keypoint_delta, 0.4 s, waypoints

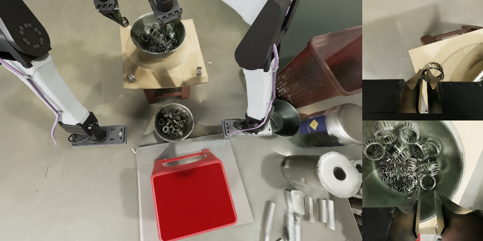R -30 379 449, -7 88 47, 90 -14 40, 22. L -231 418 528, 15 89 44, 99 -14 -5, 6. Camera 740, 4 97 25, 100 -4 0

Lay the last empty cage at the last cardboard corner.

R499500497509502501500501497 L503509502493501500505499500
